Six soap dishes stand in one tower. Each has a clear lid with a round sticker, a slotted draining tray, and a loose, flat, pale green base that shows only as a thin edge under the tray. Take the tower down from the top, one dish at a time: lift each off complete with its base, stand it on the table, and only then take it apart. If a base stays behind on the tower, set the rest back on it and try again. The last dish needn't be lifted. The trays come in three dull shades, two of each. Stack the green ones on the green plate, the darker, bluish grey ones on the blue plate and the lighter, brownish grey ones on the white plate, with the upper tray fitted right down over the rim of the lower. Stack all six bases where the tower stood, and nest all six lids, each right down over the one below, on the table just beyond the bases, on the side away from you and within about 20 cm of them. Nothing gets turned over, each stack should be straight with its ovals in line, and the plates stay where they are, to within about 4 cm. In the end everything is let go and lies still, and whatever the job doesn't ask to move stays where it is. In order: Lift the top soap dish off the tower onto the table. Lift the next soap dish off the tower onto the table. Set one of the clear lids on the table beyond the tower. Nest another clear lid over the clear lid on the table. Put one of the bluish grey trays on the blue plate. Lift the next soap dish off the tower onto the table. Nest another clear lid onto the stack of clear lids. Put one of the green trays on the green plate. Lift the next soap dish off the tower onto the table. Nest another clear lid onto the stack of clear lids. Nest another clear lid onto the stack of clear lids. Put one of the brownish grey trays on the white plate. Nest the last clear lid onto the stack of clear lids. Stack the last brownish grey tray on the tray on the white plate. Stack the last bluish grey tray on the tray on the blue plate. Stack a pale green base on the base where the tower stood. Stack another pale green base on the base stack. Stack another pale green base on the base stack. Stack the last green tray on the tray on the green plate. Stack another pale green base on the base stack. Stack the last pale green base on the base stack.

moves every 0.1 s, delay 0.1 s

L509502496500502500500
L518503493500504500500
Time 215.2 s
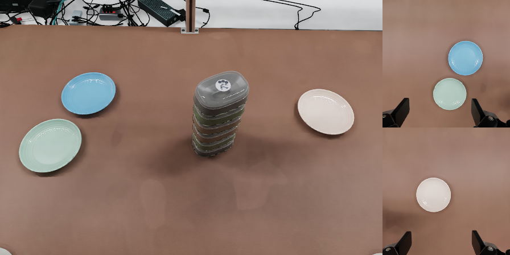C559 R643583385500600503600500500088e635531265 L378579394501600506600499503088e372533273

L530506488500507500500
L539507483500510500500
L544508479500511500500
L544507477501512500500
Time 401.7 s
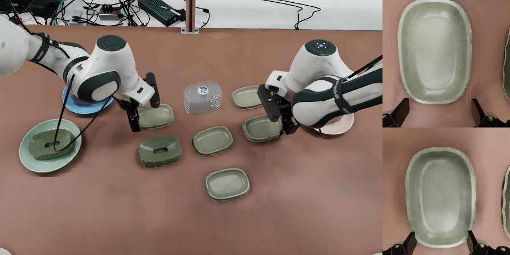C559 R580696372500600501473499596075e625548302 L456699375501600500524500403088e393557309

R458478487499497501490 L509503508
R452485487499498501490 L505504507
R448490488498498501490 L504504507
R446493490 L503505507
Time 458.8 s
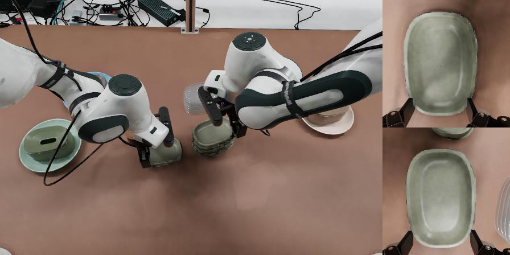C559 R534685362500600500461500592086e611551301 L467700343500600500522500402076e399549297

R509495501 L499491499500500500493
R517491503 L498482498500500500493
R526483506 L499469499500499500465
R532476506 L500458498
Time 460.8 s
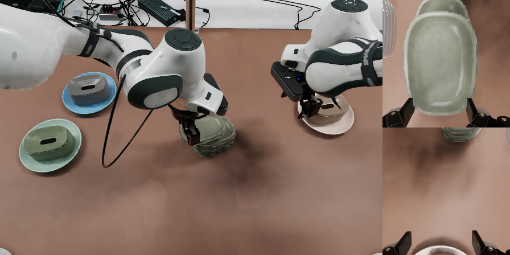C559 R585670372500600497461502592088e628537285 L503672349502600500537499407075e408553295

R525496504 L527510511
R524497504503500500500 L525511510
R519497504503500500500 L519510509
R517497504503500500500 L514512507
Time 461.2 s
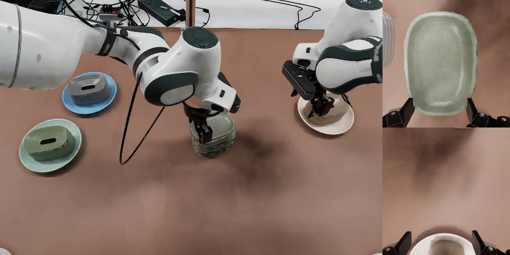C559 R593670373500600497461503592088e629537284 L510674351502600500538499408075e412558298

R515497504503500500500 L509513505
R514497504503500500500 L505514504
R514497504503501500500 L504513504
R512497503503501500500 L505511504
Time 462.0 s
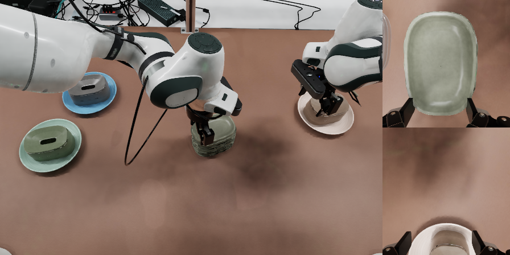C559 R598670374500600497461502592088e631536283 L510678351500600499539499408075e414561300

R503497502503500500500 L507509504
R503497502503500500500 L507507504
R503497501 L507506504
R502498500 L507506504
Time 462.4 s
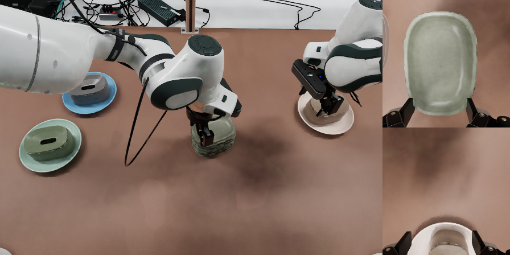C559 R599670374500600499461501592088e631536282 L510679351500600498539498408075e415561300

L507506504
L507505503
L506504503
L504502502
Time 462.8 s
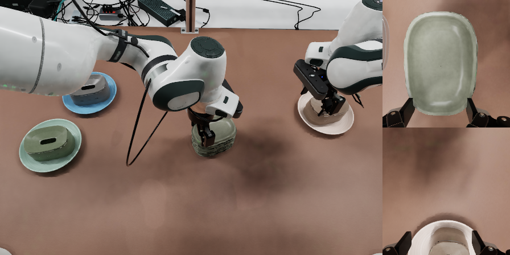C559 R600669374500600500461500592088e630536281 L511680351500600500538500408075e416562300

L501501502
hold
L497498500
L497498499
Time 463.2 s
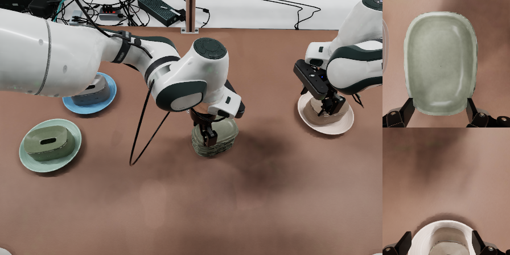C559 R600669374500600500461500592088e630536281 L513681352500600500538500408075e417564300

L497498498
L497498498
L497498498
L497498498
L497498498
L498498498
L498498498
L498498498
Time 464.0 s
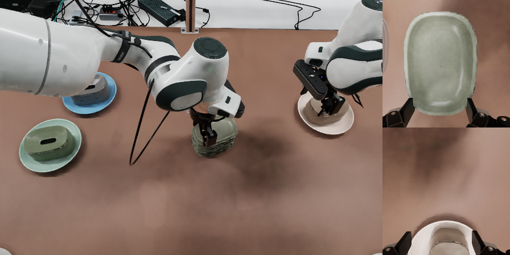C559 R599669374500600500461500592088e630536281 L512681352499600500538500408075e417564300

L499499498
hold
hold
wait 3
L499499500500500499514
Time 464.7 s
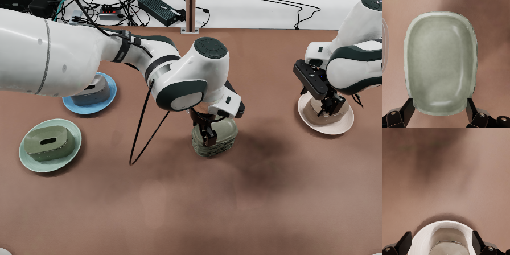C559 R599669374500600500461500592088e630536281 L512681352499600499538500408075e417564300

L499500500500500499513
L499500500500500499513
L499500500500500499509
L493497496
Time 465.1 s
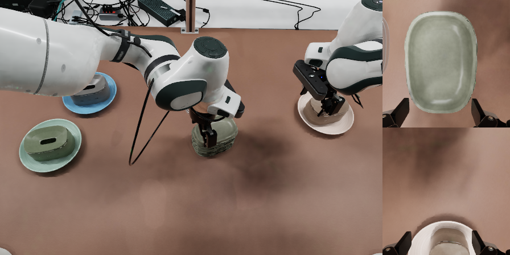C559 R599670374500600500461500592088e630536281 L512681352499600500538500408088e416563300

L487493493
L481483491
L478473490
L475466489
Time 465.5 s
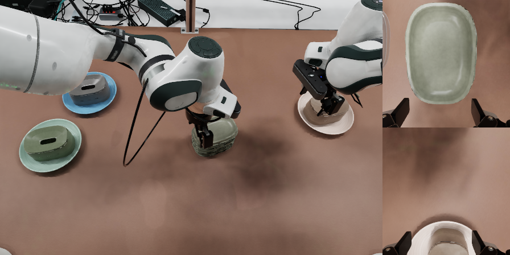C559 R599670374500600500461500592088e630536282 L508679350499600500538500408088e414560299

L475462487
L475466486
L477471485
L484482488
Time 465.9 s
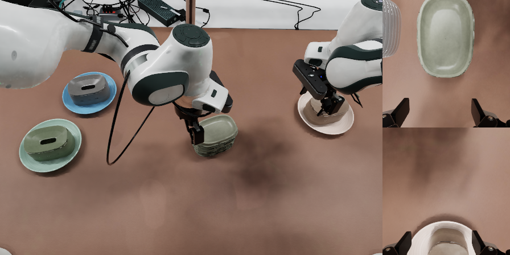C559 R599670374500600500461500592088e630536282 L501669348499600502539502408088e407551294

L491491492
L498498494497501499500
L503501496497501499500
L505501497497501498500
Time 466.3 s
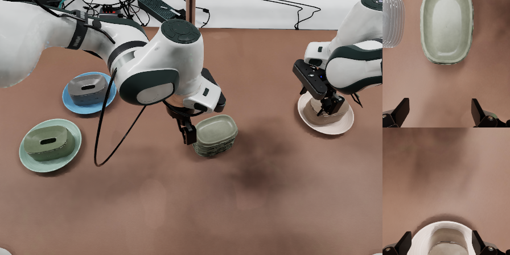C559 R599670374500600500461500592088e630536282 L497665346498600502539503408088e404547291

L506500498497501498500
L506500499
L505500501
L504500503
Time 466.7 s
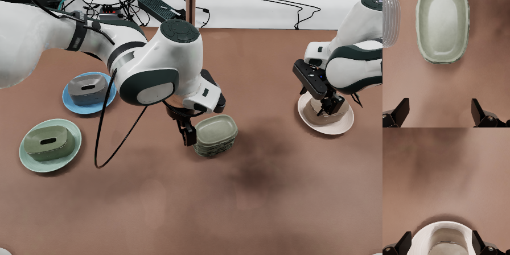C559 R599670374500600500461500592088e630536282 L497665345499600500538500408088e404547291

L504500503
L504500503
L503500503
L503501502
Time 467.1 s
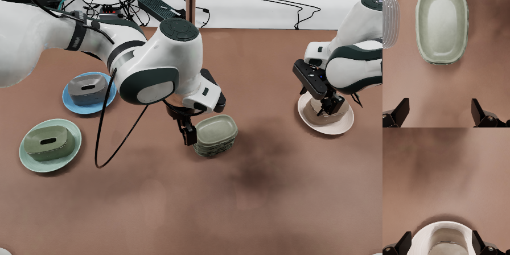C559 R599670374500600500461500592088e630536282 L498665345500600500538500408088e404547291

L502502501
L501502501
L501502501
hold
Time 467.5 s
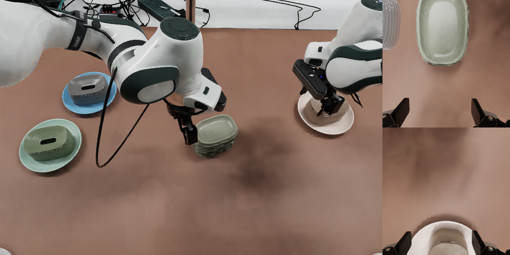C559 R599670374500600500461500592088e630536282 L498665346500600500538500408088e404547291

hold
hold
hold
hold
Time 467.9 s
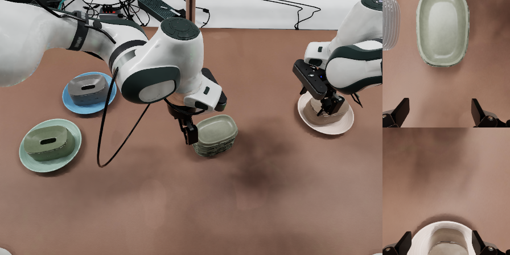C559 R599670374500600500461500592088e630536282 L499665346500600499538499408088e404548291

hold
hold
hold
hold
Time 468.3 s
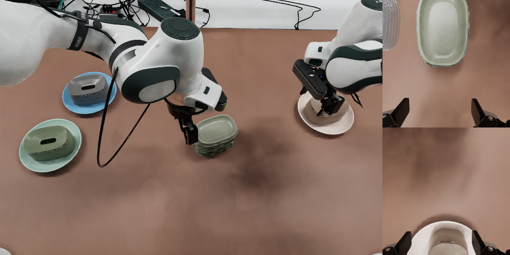C559 R599670374500600500461500592088e630536282 L499665346500600499538499408088e404548291

hold
hold
hold
hold
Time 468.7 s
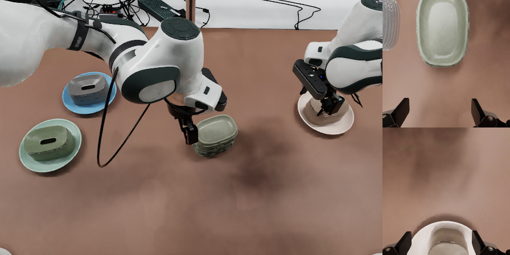C559 R599670374500600500461500592088e630536282 L499665346500600499538499408088e405548291

hold
hold
hold
hold
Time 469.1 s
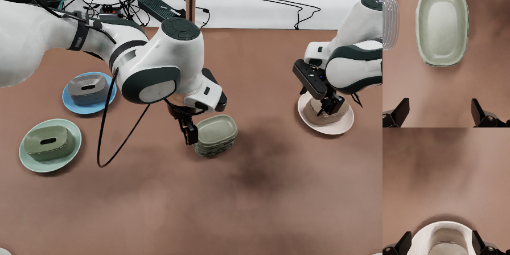C559 R599670374500600500461500592088e630536282 L499665346500600499538499408088e405548291

done
